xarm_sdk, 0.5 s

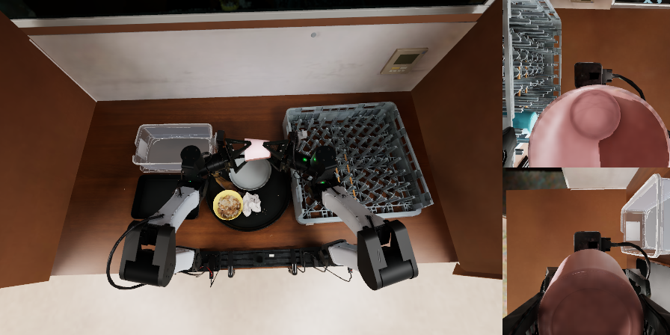R 341 -29 254, 43 90 -1, -2 -1 -100, 63. L 342 33 247, 34 -94 -2, 3 -1 100, 94. Camera 35 25 895, 36 0 -93, -4 -100 -1
right.set_servo_cartesian([340.9, -28.7, 254.2, -90.7, 0.9, -25.2])
right.set_gripper_position(560)
left.set_servo_cartesian([342.1, 32.6, 247.0, 91.2, 1.6, 20.0])
left.set_gripper_position(839)

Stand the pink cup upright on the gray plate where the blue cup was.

right.set_servo_cartesian([340.7, -28.6, 254.2, -90.7, 0.9, -25.2])
right.set_gripper_position(201)
left.set_servo_cartesian([347.6, 29.3, 252.6, 90.7, 1.2, 20.3])
left.set_gripper_position(848)
